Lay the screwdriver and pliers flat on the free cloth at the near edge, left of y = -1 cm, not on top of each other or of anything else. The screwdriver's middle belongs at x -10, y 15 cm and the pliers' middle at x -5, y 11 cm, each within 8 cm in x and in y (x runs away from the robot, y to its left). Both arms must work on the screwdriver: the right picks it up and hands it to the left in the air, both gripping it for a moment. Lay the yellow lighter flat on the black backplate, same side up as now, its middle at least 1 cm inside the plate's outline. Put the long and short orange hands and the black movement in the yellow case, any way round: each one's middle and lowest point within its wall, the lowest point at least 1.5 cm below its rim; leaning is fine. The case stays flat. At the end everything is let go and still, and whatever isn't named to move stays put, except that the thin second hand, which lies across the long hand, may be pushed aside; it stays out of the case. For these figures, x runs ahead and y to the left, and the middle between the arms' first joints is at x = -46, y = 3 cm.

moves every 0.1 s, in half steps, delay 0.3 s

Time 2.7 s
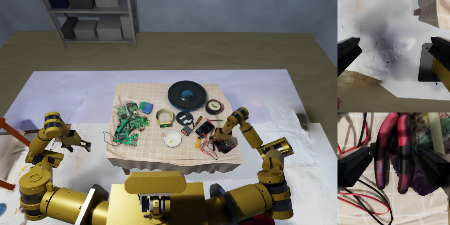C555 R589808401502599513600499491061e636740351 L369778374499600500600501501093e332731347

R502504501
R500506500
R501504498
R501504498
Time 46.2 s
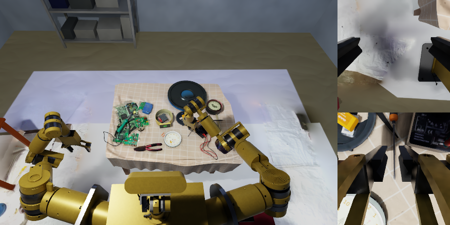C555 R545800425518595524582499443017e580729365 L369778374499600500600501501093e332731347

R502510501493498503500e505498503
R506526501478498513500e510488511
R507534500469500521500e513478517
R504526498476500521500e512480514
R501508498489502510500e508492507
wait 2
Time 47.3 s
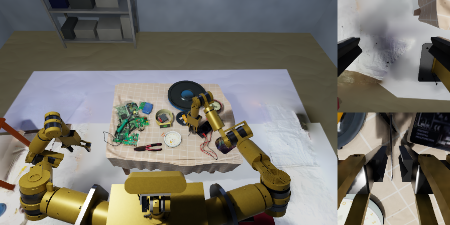C555 R546806424506600507583499444017e582726367 L369778374499600500600501501093e332731347

R500504500
R500506500
R500506500
R500504500
R500504500
R500506500
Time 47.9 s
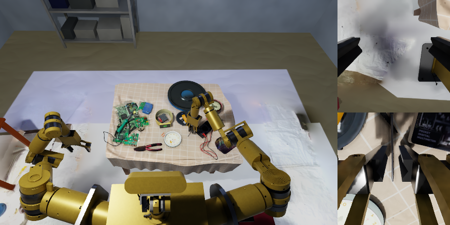C555 R546806425506600507583499444017e582726367 L369778374499600500600501501093e332731347

R500506500
R500504500
R500500500
hold
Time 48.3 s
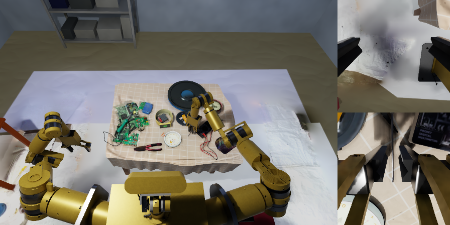C555 R546807425505600507583499444017e582726367 L369778374499600500600501501093e332731347

R500500500
R503498499
R503496499
hold
R500500500500500500484
R500500500500500500484
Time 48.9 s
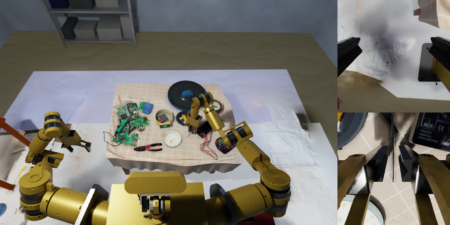C555 R546807425505600507583499444016e582726367 L369778374499600500600501501093e332731347

R500500500500500500494
hold
R500470500
R500438500
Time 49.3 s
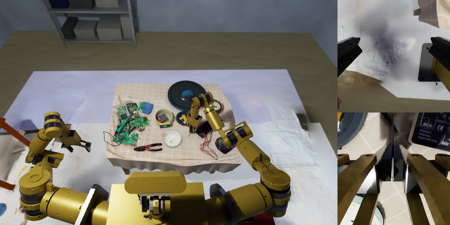C555 R546807425505600507583499444002e582726367 L369778374499600500600501501093e332731347

R474432489502486501499
R449438472502472501499
R436442464502466501499
R436442464502466501499
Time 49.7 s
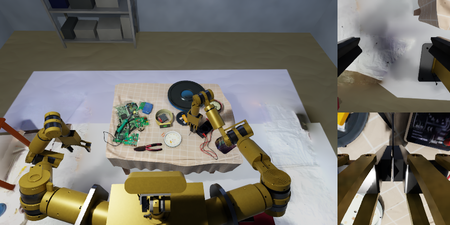C555 R545798423506600507584499446002e581723368 L369778374499600500600501501093e332731347

R436442464502466501498
R436442464502466501498
R461466479502480501499
R486488496
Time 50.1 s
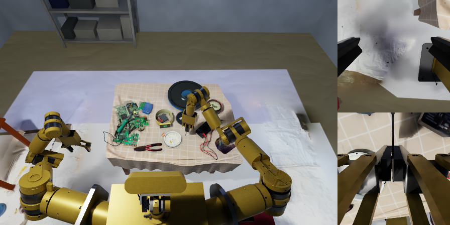C555 R532786415503600508595499469002e577720368 L369778374499600500600501501093e332731347

hold
hold
hold
hold
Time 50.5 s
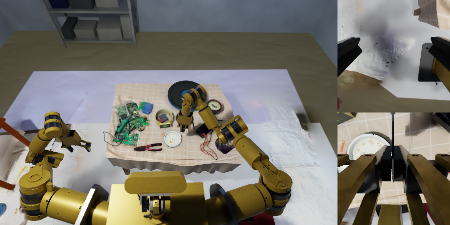C555 R527782412502600509598500478002e573717368 L369778374499600500600501501093e332731347

R498502499e496498500
R492502498498492499498e492498498
R484504492498484499499e489498496
R472506488500476500499e485500493
R464508486498468499498e480500490
R457510481497462501498e474498489
R451510477497458501498e472502488
R447512475497454501498e469500486
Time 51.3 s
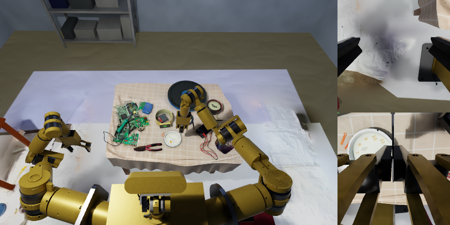C555 R522783410501600508600499496002e570717367 L369778374499600500600501501093e332731347

R441512469497450501498e468500483
R441514467499446502499e468500483
R438514463499444502499e467500480
R438514460499442502498e464498478
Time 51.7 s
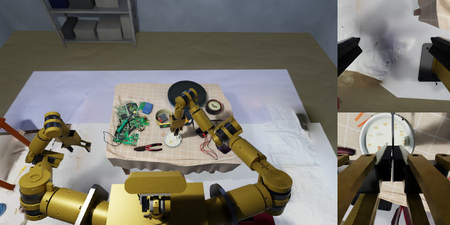C555 R512785406498600506595500531002e564716364 L369778374499600500600501501093e332731347

R436512459499442502499e462496477
R439512458499442502499e462494477
R441510455501444503498e465496477
R442510456501446503498e468496476
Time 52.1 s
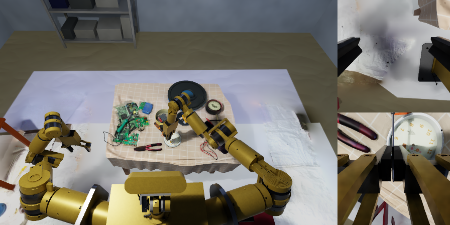C555 R500788399495600504573501569002e557716360 L369778374499600500600501501093e332731347

R446510458502448501498e467492478
R450508456502450501498e470492477
R454506460502454501498e473494479
R461506465501460503498e476494481
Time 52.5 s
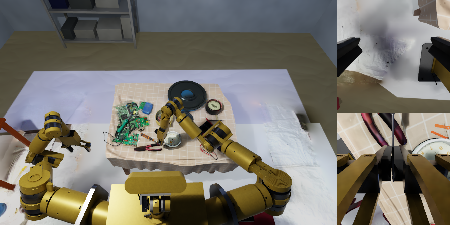C555 R488791390492600502539502592002e551716356 L369778374499600500600501501093e332731347

R467504469501466503498e481496484
R473504475502474501498e485496486
R479502480500482500498e487494490
R488500488500490500498e492496493
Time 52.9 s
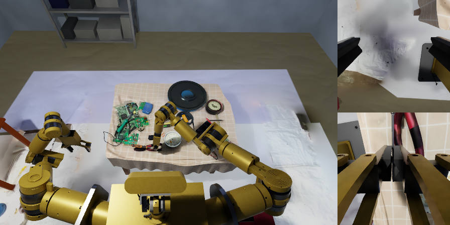C555 R480792383490600500508500600002e546714352 L369778374499600500600501501093e332731347

R494500494e498502499
hold
hold
hold
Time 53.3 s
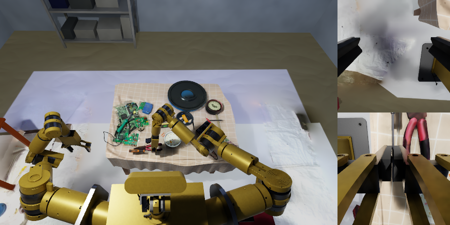C555 R478792381490600500500500600002e544714351 L369778374499600500600501501093e332731347

hold
L506500501500502500500e502500501
L520504505499510497500e509502505
L540508510499522495500e519504511
L563512515500532493500e529506518
L580514518501540491500e538506523
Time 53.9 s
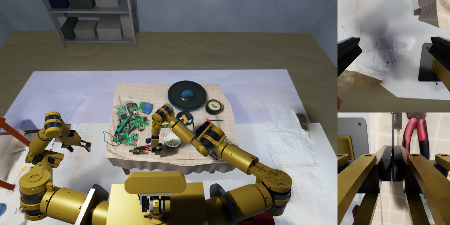C555 R478792381490600500500500600002e544714351 L370778374500600499600500497093e333731348

L595516517502548489500e544506524
L608518518502554489500e551504528
L615516518504558489500e557502530
L622514515504562489500e562502528
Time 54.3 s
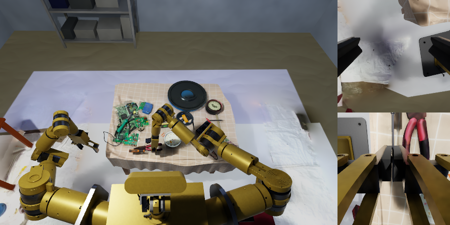C555 R478792381490600500500500600002e544714351 L386781377507600499594493468093e340732352

L627514511506564490500e565500528
L628512509509562489500e566500526
L622510506511560490500e565498520
L617510500512560491500e563496519
